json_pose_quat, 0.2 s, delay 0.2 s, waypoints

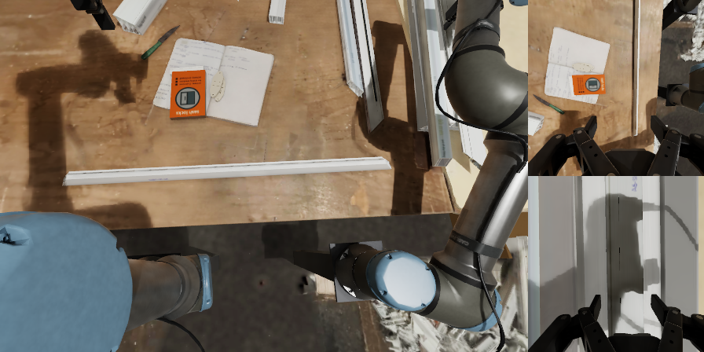R 800 -760 75, 13 -9 -99, -15 -99 7, 80. L 487 226 402, -14 -1 -99, -99 -1 14, 87. Camera 82 0 728, 28 -5 -96, -6 -100 3
{"right": {"position": [0.800, -0.760, 0.075], "rotation": [0.038, 0.995, -0.071, 0.066], "gripper": 0.080}, "left": {"position": [0.487, 0.226, 0.402], "rotation": [0.053, 0.708, -0.703, -0.046], "gripper": 0.087}}

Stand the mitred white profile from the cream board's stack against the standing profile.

{"right": {"position": [0.800, -0.762, 0.069], "rotation": [0.037, 0.995, -0.066, 0.066]}, "left": {"position": [0.488, 0.226, 0.402], "rotation": [0.056, 0.707, -0.703, -0.049]}}
